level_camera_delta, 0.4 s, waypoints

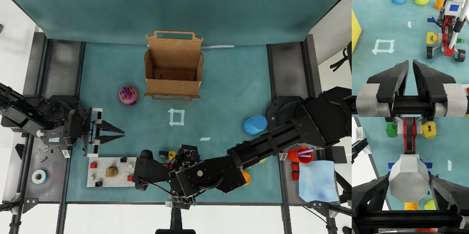R 26 580 -43, 2 100 0, 15 -1 99, 58. L -184 621 77, 91 41 -1, -1 0 -100, 5. Camera 784, 0 98 21, 100 0 0

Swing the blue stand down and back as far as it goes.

R501495524500459500459 L527515498505498502499
